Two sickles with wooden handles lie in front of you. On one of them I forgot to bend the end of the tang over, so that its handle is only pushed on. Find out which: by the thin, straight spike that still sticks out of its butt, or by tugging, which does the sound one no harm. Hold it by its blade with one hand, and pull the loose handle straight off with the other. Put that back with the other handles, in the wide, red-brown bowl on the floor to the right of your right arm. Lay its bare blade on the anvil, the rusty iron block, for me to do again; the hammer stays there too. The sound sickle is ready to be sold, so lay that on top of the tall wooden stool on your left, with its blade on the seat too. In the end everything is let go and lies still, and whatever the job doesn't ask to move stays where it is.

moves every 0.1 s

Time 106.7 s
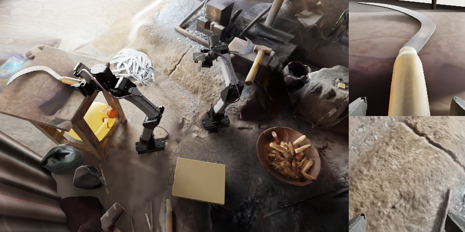C559 R545738498457577547494446584058 L387679400405516527527500596063

L529489492502500505500
L530489492502500505500
L526492493501500504500
L517498495501500502500
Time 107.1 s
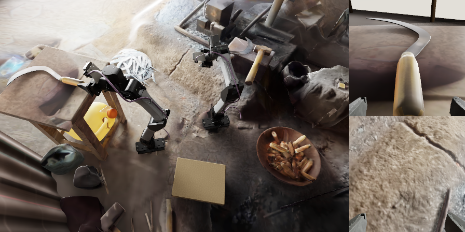C559 R545738498457577547494446584058 L399673397404507527527500596063

L510502498
L508504498
L506504499500500499500
L506504499
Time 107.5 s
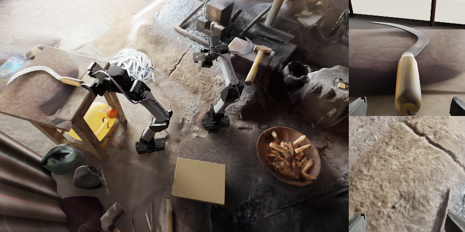C559 R545738498457577547494446584058 L403672396404505527527500596063

L506503499
L505503499500500499500
L508501498
L506502499
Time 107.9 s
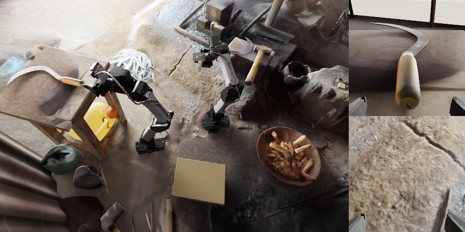C559 R545738498457577547494446584058 L405671396404504527527500596063

L503502500
L501504500
L500504500
L499503500
L499503500
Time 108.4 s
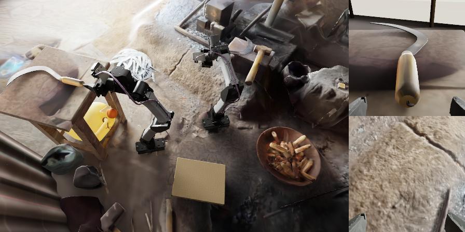C559 R545738498457577547494446584058 L406671396404504527527500596063

L499503500
L499502500
hold
hold
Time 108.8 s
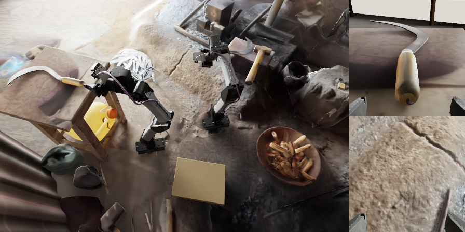C559 R545738498457577547494446584058 L406672396404505527527500596063

hold
hold
hold
hold
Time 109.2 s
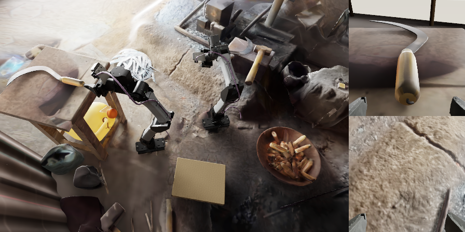C559 R545738498457577547494446584058 L406672396404505527527500596063

hold
hold
hold
hold
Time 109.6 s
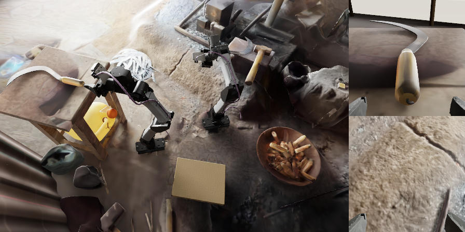C559 R545738498457577547494446584058 L406672396404505527527500596063

hold
hold
hold
hold
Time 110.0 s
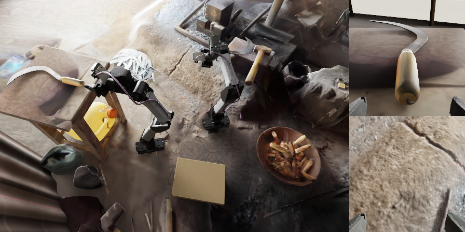C559 R545738498457577547494446584058 L406672396404505527527500596063

done
